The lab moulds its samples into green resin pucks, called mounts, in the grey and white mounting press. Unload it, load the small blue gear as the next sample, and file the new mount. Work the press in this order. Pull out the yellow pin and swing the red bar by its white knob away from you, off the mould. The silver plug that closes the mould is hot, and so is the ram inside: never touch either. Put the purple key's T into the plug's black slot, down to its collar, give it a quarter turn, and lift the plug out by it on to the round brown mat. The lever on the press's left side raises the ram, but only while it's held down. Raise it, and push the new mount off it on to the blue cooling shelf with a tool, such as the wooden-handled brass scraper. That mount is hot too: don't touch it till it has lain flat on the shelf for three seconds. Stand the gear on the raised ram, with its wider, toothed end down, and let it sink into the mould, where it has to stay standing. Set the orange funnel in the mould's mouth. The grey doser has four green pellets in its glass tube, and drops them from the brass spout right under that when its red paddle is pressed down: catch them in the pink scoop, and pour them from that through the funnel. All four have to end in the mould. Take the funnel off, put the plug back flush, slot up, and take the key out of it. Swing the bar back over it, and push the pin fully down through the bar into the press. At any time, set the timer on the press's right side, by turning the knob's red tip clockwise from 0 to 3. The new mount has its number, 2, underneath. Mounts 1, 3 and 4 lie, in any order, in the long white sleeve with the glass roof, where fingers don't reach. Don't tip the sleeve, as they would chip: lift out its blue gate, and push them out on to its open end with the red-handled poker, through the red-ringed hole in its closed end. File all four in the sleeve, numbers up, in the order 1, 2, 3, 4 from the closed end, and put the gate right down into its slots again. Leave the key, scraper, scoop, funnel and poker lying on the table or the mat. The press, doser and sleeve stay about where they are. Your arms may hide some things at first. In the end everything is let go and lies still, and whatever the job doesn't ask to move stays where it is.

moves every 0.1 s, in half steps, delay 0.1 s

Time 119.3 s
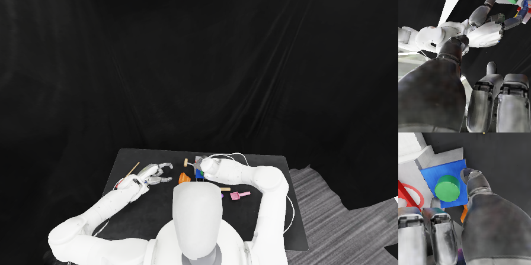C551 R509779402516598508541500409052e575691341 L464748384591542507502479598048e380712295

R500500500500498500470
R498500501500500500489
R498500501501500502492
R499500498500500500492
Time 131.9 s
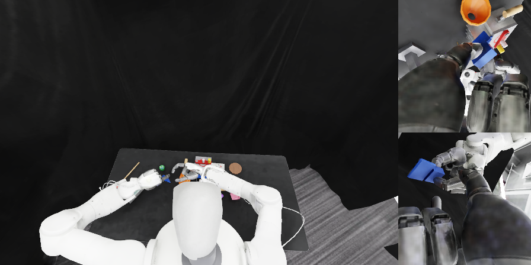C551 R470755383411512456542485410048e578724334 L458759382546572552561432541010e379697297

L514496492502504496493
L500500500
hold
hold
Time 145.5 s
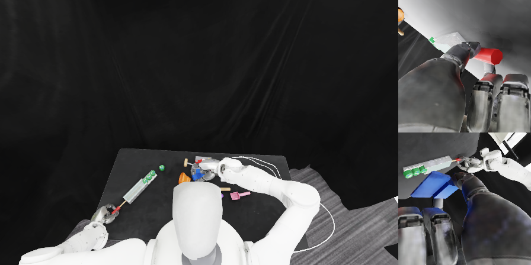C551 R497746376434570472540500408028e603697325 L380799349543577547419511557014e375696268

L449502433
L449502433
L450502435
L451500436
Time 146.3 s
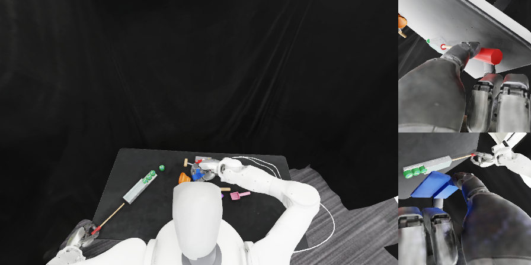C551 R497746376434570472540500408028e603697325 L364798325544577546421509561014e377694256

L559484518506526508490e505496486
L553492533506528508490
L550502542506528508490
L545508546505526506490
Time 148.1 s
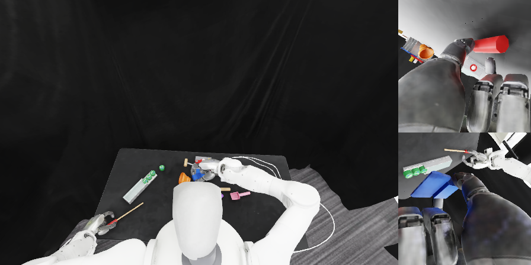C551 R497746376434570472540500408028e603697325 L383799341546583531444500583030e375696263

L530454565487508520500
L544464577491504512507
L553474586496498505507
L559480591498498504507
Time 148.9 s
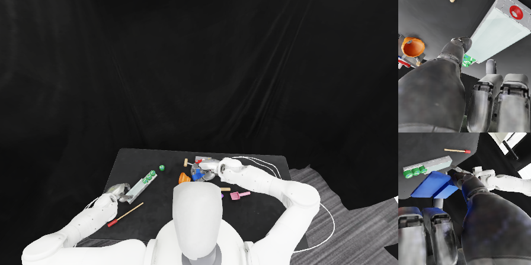C551 R497746376434570472540500408028e603697325 L404787378533592521445500584039e376697283

L566500600497498502505
L567504597498498504505
L566508593498498504500
L564514590498498504500
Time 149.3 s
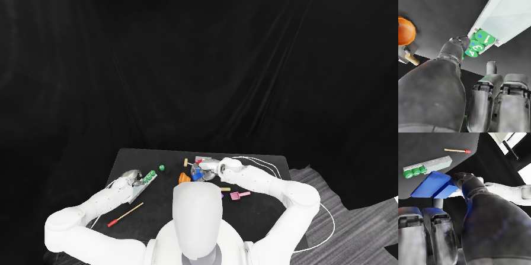C551 R497746376434570472540500408028e603697325 L418788399530593520443500582045e383699305

L561520589498498504500
L536514551
L513504510
hold
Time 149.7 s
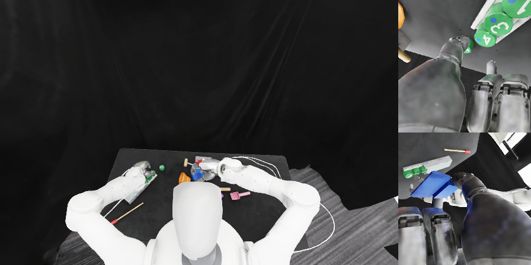C551 R497746376434570472540500408028e603697325 L425790411528594520442500582045e390701318

hold
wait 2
L502520499498490501500
L504540499498478501500
L507538500498484501500
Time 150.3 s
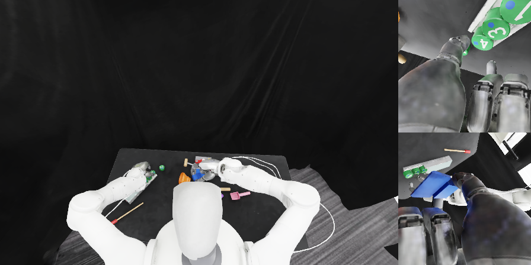C551 R497746376434570472540500408028e603697325 L425793410526594521438500578045e391702318

L506528501
L501516502
L501510502
L501504502502500499474e508490511
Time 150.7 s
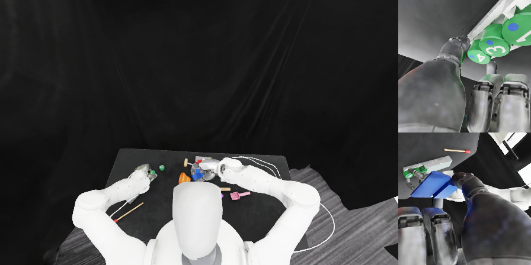C551 R497746376434570472540500408028e603697325 L426798411525594521434500575045e394705321

L501500502502500499474e508486511
L501498502500500500491
L501500502500500500493
L500500500500500500493
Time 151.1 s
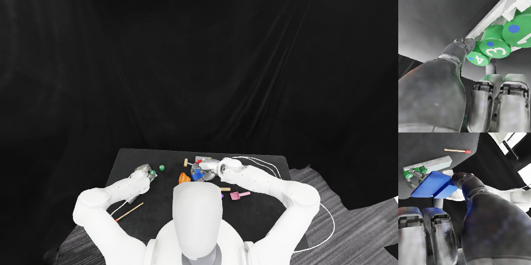C551 R497746376434570472540500408028e603697325 L426799411525594522434501575031e394703322

L500500500500500500493
hold
L500478500
L500454500
L480462513498502501490
L461480522498504501490
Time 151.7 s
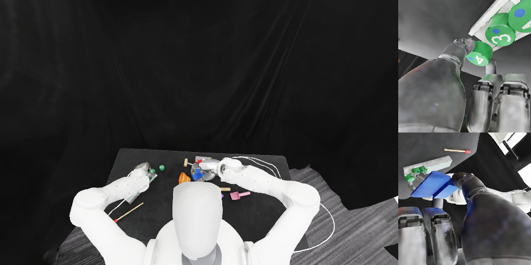C551 R497746376434570472540500408028e603697325 L425793411525594521434501576031e393701321

L447494533498506501490
L439504539498508501490e514502515
L442522542502510499490e523518523
L442530546504510499490
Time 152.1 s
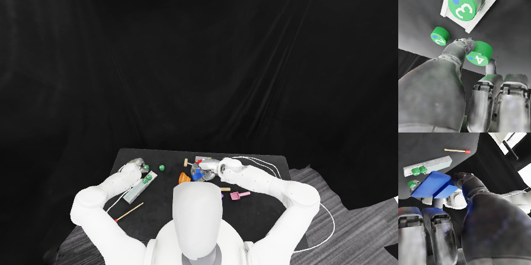C551 R497746376434570472540500408028e603697325 L414793419526595519438501579031e395701323

L470536523
L498532504
L503522500
L501512502
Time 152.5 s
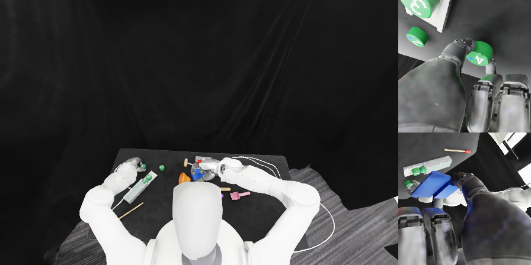C551 R497746376434570472540500408028e603697325 L408800423527594519441500581031e399707326

L501504502500500500520
L500500500500500500520
L500500500500500500513
hold
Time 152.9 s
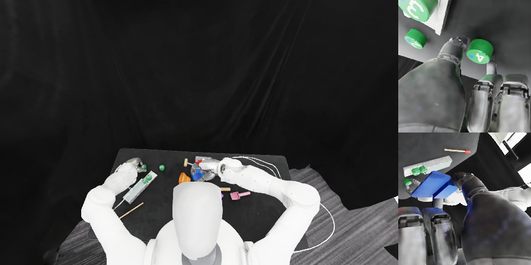C551 R497746376434570472540500408028e603697325 L408800423527594519441500581044e399708326

hold
hold
L498468494
L497436490499502498500
L520434460496520508500
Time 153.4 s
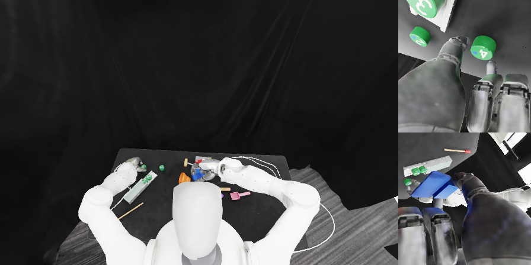C551 R497746376434570472540500408028e603697325 L408794422527594519442501581045e396703324

L548446428491536517500
L555484420490540520500
L555518420492540519500
L532518453496522511500
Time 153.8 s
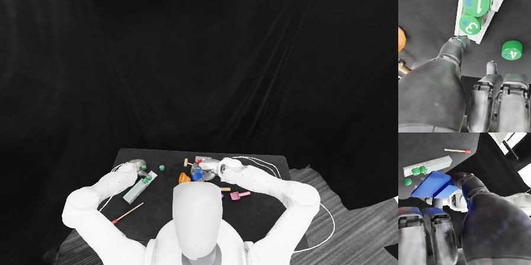C551 R497746376434570472540500408028e603697325 L420790405517598506468500595045e390694318

L506502491
hold
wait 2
L502518499
L502538499500502500500
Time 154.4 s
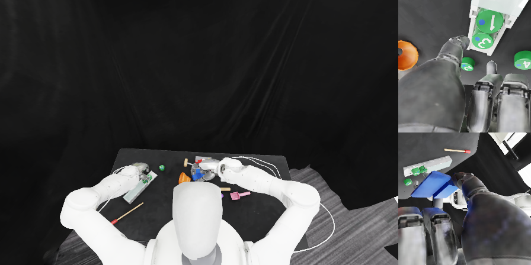C551 R497746376434570472540500408028e603697325 L421792404516599505469500595045e390694318

L503536498
L502526499
L501516502
L503510500
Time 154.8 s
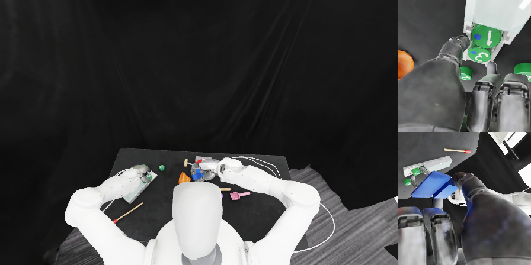C551 R497746376434570472540500408028e603697325 L421798404516599505470500595045e392697320

L502504499500500500474
L500500500500500500474
L500500500500500500491
L500500500500500500492
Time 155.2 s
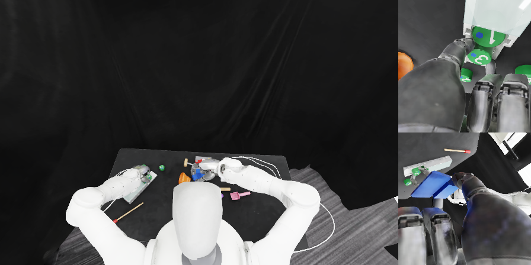C551 R497746376434570472540500408028e603697325 L421798404516599505470500596031e392697320

L500500500500500500492
L500500500500500500492
L500478500
L500458500
L516456491500498500490
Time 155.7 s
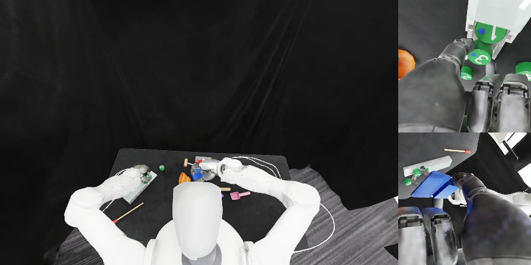C551 R497746376434570472540500408028e603697325 L421795404516599505470500596031e391696319

L532464476500496500490
L554484459500492500490
L571502448500490500490
L563528454500492500490
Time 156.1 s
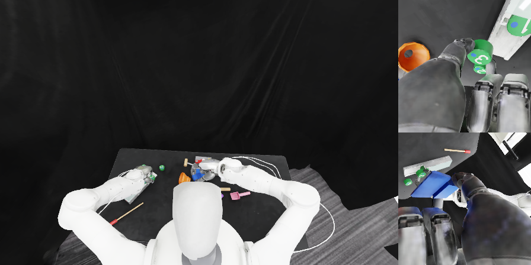C551 R497746376434570472540500408028e603697325 L430790397516599506466500594031e389693317

L552548463500492500490
L529544478
L508532494
L500518500e515498516
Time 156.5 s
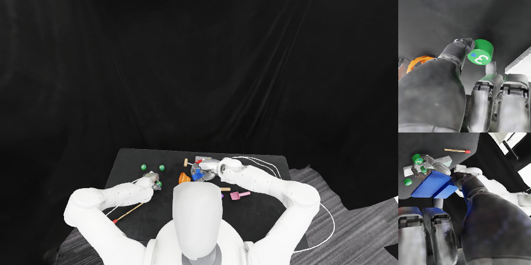C551 R497746376434570472540500408028e603697325 L439799391516599506462500592031e392696320

L502512499e514492515
L502502503500502500519
L500500500500500500519
L500500500500500500512
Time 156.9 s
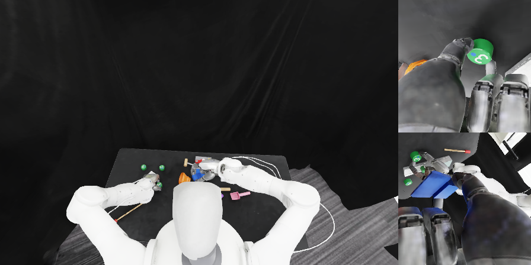C551 R497746376434570472540500408028e603697325 L439800391516599506462500593043e394696322

hold
hold
hold
L497472500
L496442501
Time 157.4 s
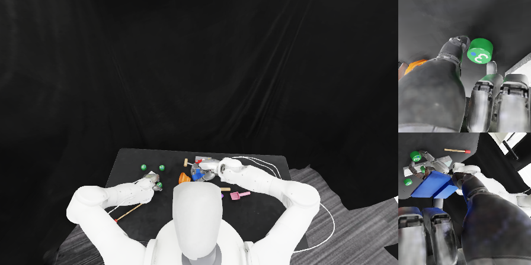C551 R497746376434570472540500408028e603697325 L439798391516599506462501593045e393695322

L492450542501488494500
L491472577502478489500
L499490591506478485500
L502500599511478484500e545518546
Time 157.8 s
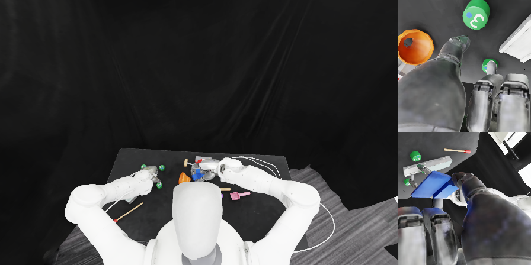C551 R497746376434570472540500408028e603697325 L437790402521597510453501588045e394693323

L507510595512480486500e552524548
L512516589516482488500
L510514546510490493500
L504506509
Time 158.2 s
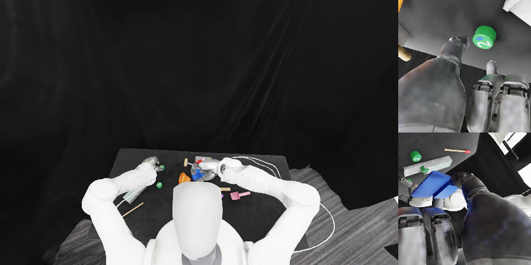C551 R497746376434570472540500408028e603697325 L438792421528593522441499581045e403699331

hold
hold
hold
L504518502496498501500
L507536502494496502500
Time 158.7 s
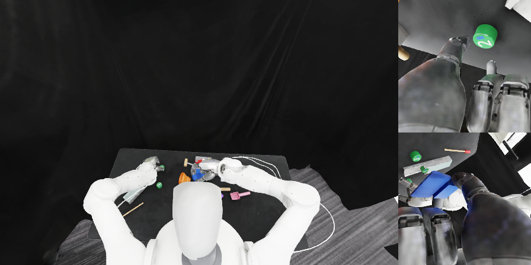C551 R497746376434570472540500408028e603697325 L439793421528593522440499580045e404700331

L508536501
L504526502
L501516502
L501510502
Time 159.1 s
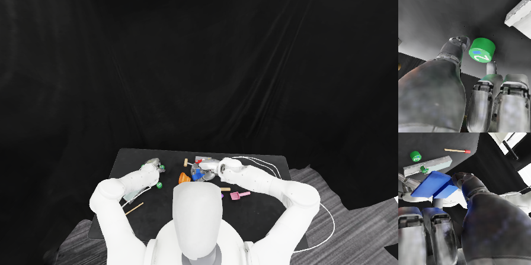C551 R497746376434570472540500408028e603697325 L440800422527594520439500579045e408704334

L501504502500500500474e510492507
L500500500500500500474e509488508
L501496502500500500491
L500498500500500500492
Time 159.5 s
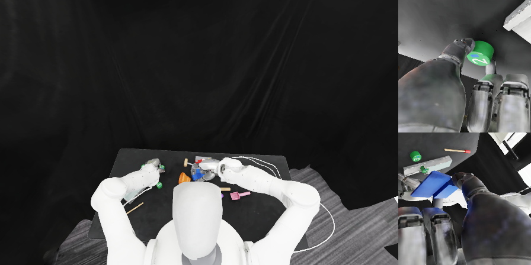C551 R497746376434570472540500408028e603697325 L440801422527594520439501579031e409704334

L500500500500500500492
L498500501500500500492
hold
hold
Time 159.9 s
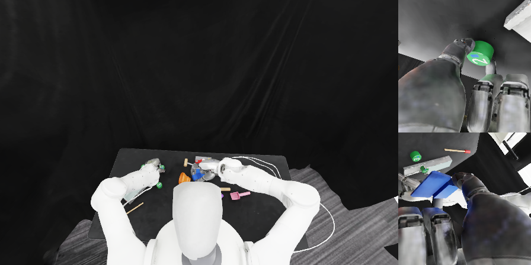C551 R497746376434570472540500408028e603697325 L440800422527594520439501579031e408702334

hold
L499478498
L498456497
L471464475501504502490
L447482450501508502490
L439488446500508500490
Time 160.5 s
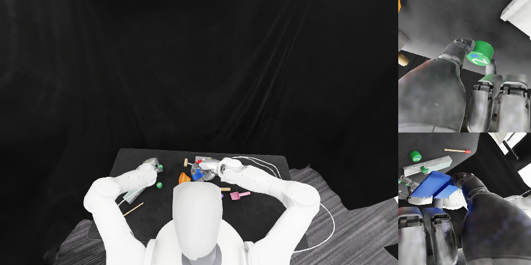C551 R497746376434570472540500408028e603697325 L436794418527594519441500581031e404698331

L442488451500508500490
L445490451500506500490e460474460
L447490450500506500490e463476458
L471510475
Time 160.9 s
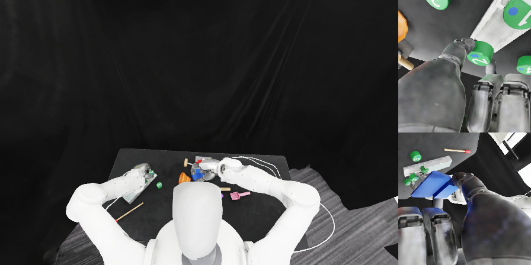C551 R497746376434570472540500408028e603697325 L424792406528594518446501584031e394693323

L491532494
L502522499
L500506500
hold
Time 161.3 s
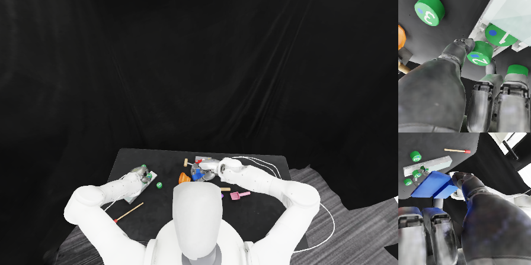C551 R497746376434570472540500408028e603697325 L422796404529594517447501585031e393694321

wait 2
L500504500498500501490
L500510500497500502490
L499512498495500504490
L496512498495500504490
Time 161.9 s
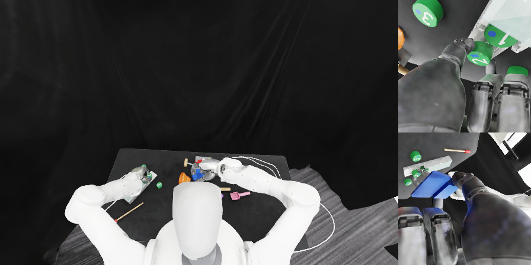C551 R497746376434570472540500408028e603697325 L422797404527595516447501585031e393694322

L492508489
L485504481
L489500488501500502515
L498498497501502502515
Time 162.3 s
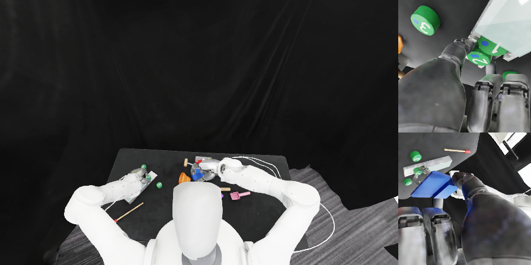C551 R497746376434570472540500408028e603697325 L420799402526595515447502585032e393694321

L500498500500502500510
hold
hold
hold
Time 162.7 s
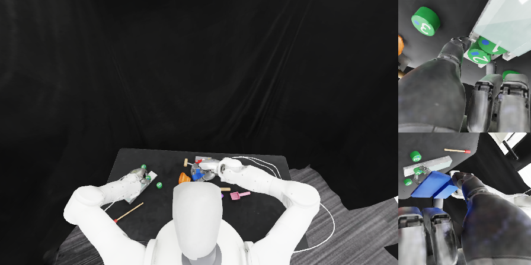C551 R497746376434570472540500408028e603697325 L420798402526595515447501585041e392693320

hold
L502470496
L504440492498500501500
L537444476498516507505
L572462460497532512505
L583502454497534515500
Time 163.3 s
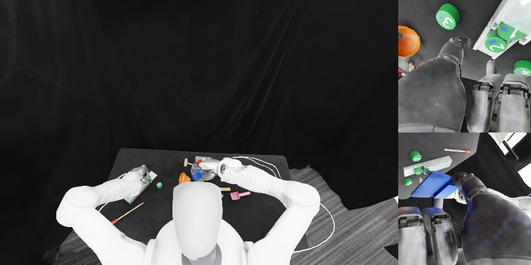C551 R497746376434570472540500408028e603697325 L426789398524597511455501589044e391688318

L582534455497534515500
L548526474498520507500
L512506493
L500500500
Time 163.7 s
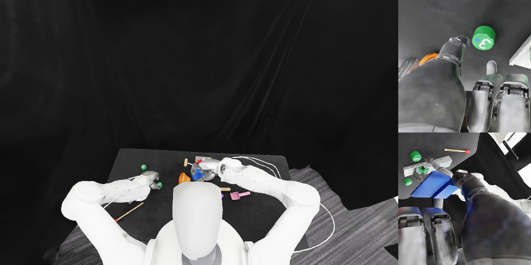C551 R497746376434570472540500408028e603697325 L438792391518598505472500596045e395686323

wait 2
L501520502501502502500
L503538500501504504500
L504534499
L503524500
